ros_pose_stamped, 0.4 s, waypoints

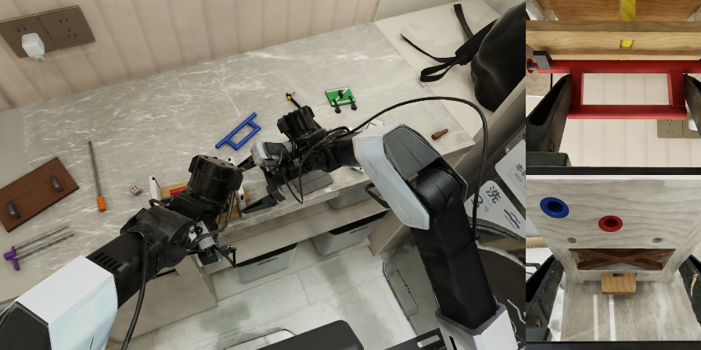R 426 -57 39, 2 92 -39, 100 -3 0, 90. L 410 34 103, 69 -2 -72, 3 100 0, 87. Camera 81 10 675, 49 -16 -85, -31 -95 0
right_pose: {position: {x: 0.4260, y: -0.0567, z: 0.0390}, orientation: {x: -0.599, y: -0.581, z: -0.394, w: 0.386}}
right_gripper: {position: 0.0899}
left_pose: {position: {x: 0.4098, y: 0.0337, z: 0.1030}, orientation: {x: 0.012, y: 0.927, z: -0.007, w: 0.374}}
left_gripper: {position: 0.0867}

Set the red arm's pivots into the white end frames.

right_pose: {position: {x: 0.4258, y: -0.0492, z: 0.0389}, orientation: {x: -0.595, y: -0.583, z: -0.394, w: 0.388}}
right_gripper: {position: 0.0487}
left_pose: {position: {x: 0.4096, y: 0.0323, z: 0.1038}, orientation: {x: 0.011, y: 0.927, z: -0.009, w: 0.375}}
left_gripper: {position: 0.0454}
